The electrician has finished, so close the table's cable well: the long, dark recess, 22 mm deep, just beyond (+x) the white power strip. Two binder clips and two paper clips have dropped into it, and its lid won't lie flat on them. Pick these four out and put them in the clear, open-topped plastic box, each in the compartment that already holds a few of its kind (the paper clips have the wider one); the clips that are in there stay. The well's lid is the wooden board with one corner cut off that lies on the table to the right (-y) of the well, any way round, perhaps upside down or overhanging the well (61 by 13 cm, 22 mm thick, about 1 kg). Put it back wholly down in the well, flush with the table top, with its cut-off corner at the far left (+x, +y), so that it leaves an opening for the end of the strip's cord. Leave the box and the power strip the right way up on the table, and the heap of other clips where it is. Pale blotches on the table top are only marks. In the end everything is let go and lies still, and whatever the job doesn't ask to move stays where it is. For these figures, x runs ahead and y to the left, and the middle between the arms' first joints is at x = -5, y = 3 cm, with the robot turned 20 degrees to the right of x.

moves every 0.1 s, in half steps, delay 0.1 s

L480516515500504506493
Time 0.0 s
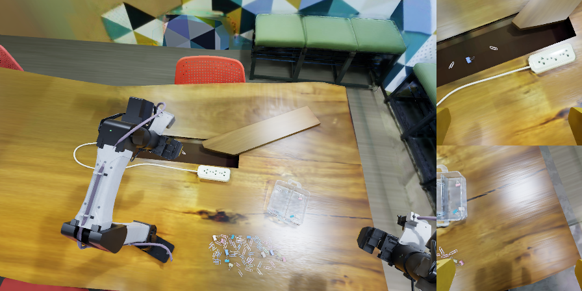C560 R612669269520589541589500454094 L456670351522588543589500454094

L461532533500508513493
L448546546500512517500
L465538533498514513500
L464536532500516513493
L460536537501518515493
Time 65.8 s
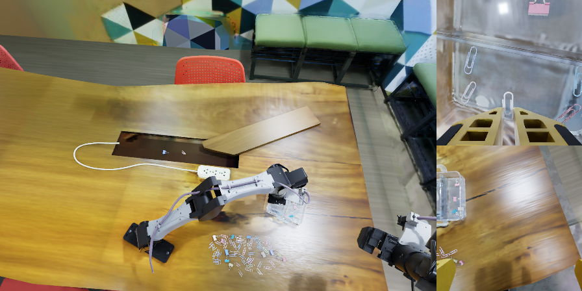C560 R612669269520589540589500454094 L565739325523597510473516405006

L502520487
L502520487
L502520487
L502520487
L502520487
L502520487
L502520487
L500518489
L501510491
L501506496
L501506496
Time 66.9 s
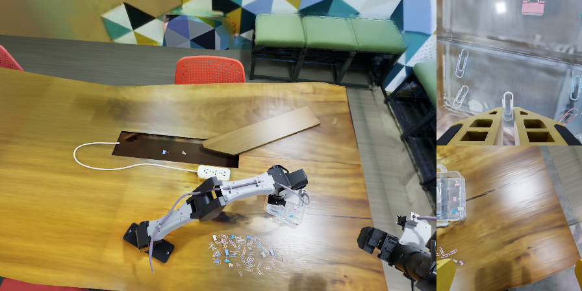C560 R612669269520589540589500454094 L565740324522597508472515405006

L501506496
L501506496
L501506496
L501506496
L501506496
L501506496
L501506497
L499504498
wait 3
L500502500500498500514
L500500500500498500511
L500500500500498500507
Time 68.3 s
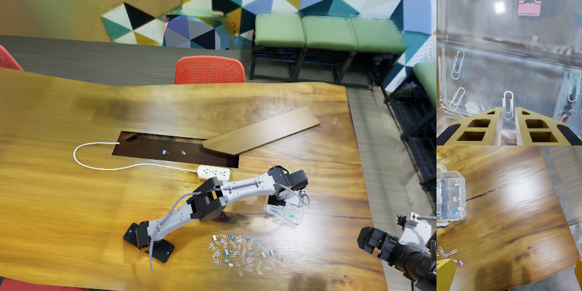C560 R612669269520589540589500454094 L565741323522597508472514405013

hold
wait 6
L505456502504500492500
L510410503507500483500
L496372512510500475500
L481336524515500469500
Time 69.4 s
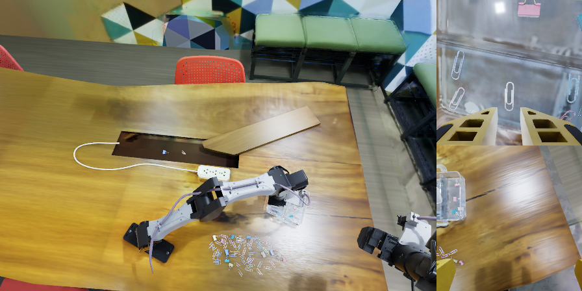C560 R612669269520589540589500454094 L565739323523597508473515405017

L480358522512500475500
L458406532512498485500
L433462545510496499500
L407488556509496507500
L407480560512496504500
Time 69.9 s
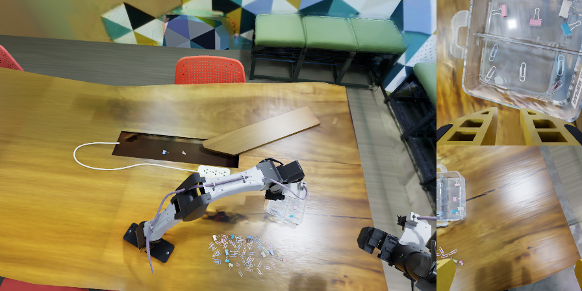C560 R612669269520589540589500454094 L560723326534593513476521405017

L410466557513498500500
L410460553513500500500
L437466537511500500500
L435474538511500502506
L426480543511500502506
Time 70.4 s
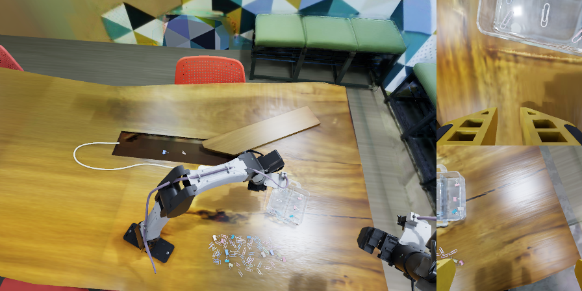C560 R612669269520589540589500454094 L545722335530594518479524405018

L412482546510500505500
L434474540511500500500
L435474538511500500500
L425478539510500503500
L413480541508500506500
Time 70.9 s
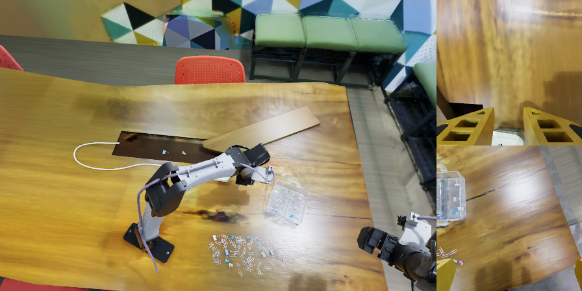C560 R612669269520589540589500454094 L532722342527594520480526405022

L432478536510500503500
L432480536510502503500
L426484537510502503500
L414484539508502506500
L433482532508502504500
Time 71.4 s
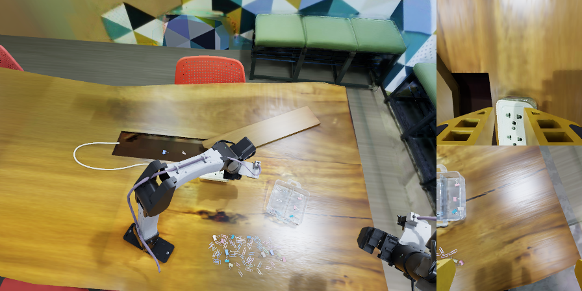C560 R612669269520589540589500454094 L519723349523595522482527405022

L434482529508502504505
L424486531508502506505
L413488535508502506500
L432484530508502504500
L434484529508502504500
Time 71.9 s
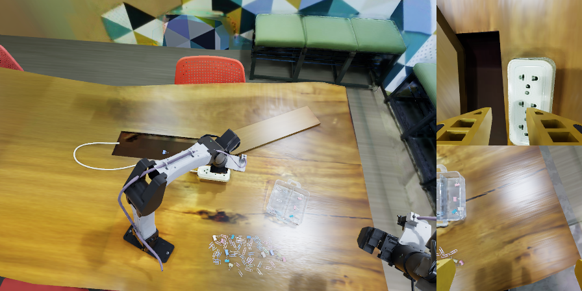C560 R612669269520589540589500454094 L506723356519595525484528405026

L428486530506502504500
L414488532506502506500
L433486526506502504500
L436488522504504505500
L428490525504504505500
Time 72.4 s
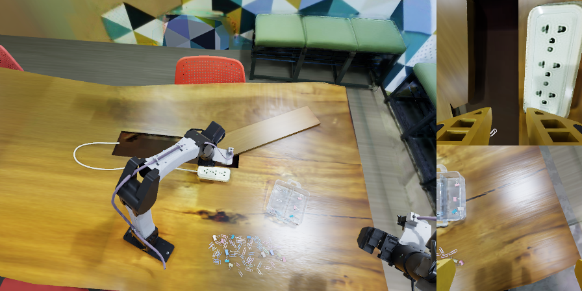C560 R612669269520589540589500454094 L494723363515595526485529405026

L415490530504504505500
L432490517504504505500
L436488516504506505506
L430490518502506506506
L416490525502504506500
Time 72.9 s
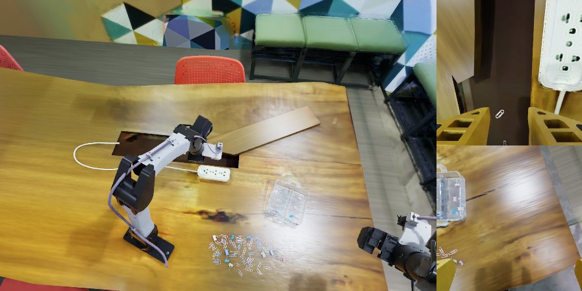C560 R612669269520589540589500454094 L482723370511596527485529405031

L434490517
L439492513499504504500
L434494517499504504500
L423494527499504504500
L440492521
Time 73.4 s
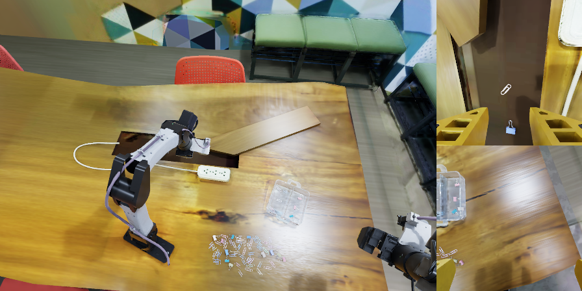C560 R612669269520589540589500454094 L468723376508596528487529405032

L445494524499506504500
L438494530499506504500
L427496538498504505500
L442496527
L446496527499506504506
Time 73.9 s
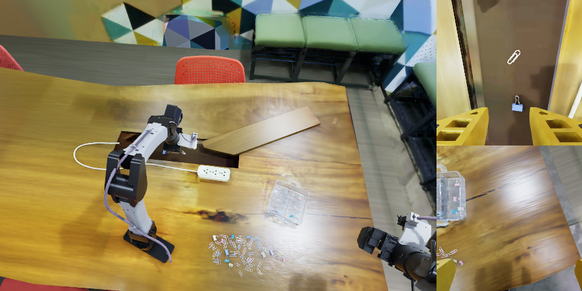C560 R612669269520589540589500454094 L454724382504596527489527404032

L438496530499504504506
L428498538
L417512535493502505500
L427522528491504505500
L440528523491506503500
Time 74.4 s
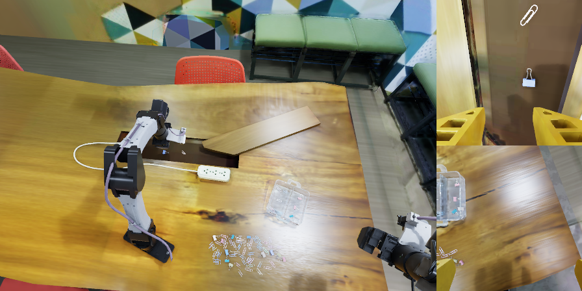C560 R612669269520589540589500454094 L441726389500597524490524404037

L460518514492506503500
L477518506492506501500
L489518500492506501500
L492524496491504499500
L492522496493504498500
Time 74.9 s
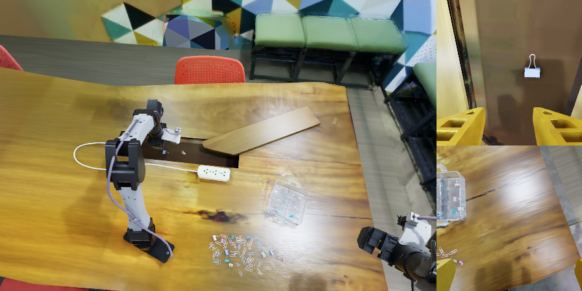C560 R612669269520589540589500454094 L435732391499598518489518402037

L492516496493504498500
L492514496493504498500
L492512496
L492512496496502499500
L492512494494502500500
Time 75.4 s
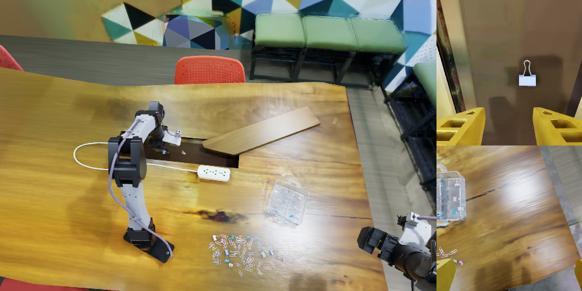C560 R612669269520589540589500454094 L435736391499599514488514402037

L492512494495502498500
L492506496
L493498498
L492496496
L490496497
L490496497
L492496496
L492496496
L492496496
L492496496
L492496496
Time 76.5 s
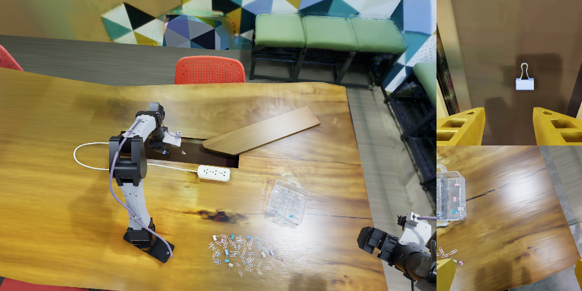C560 R612669269520589540589500454094 L435738390499599512488512401037

L495496498
L497496499
L500496500
hold
hold
